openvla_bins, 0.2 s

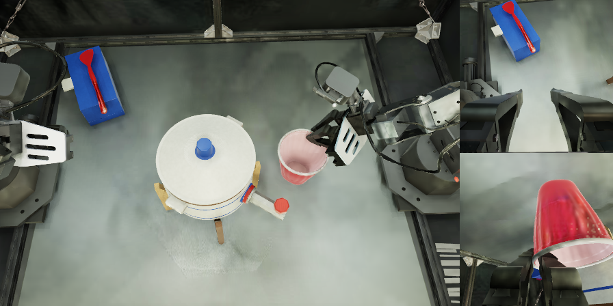R 161 -34 712, -60 7 79, -50 74 -45, 3. L -301 -29 621, 9 -24 97, 99 9 -7, 31. Camera 778, 0 -44 -90

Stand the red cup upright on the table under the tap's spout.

133 147 127 126 117 117 6 128 128 128 128 128 128 152
